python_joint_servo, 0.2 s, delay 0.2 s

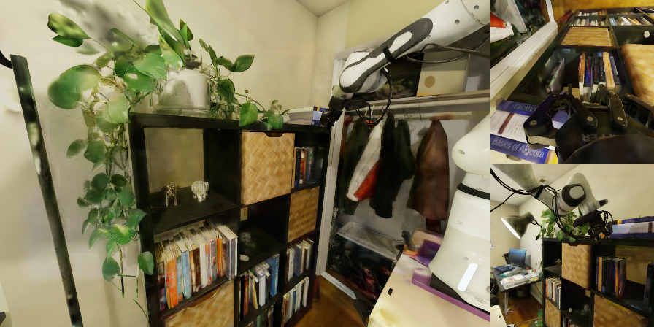R joints -16 -22 -5 -135 -9 144 -12, 520 -213 -18, 45 -23 -86, 12 97 -20, 56. Camera 66 683 -46, 77 -61 -19, -61 -79 2
arm.servo_j([-0.272, -0.391, -0.096, -2.348, -0.156, 2.514, -0.201])
arm.gripper.move(0.056)

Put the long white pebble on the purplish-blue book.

arm.servo_j([-0.349, -0.345, 0.011, -2.416, -0.192, 2.586, -0.108])
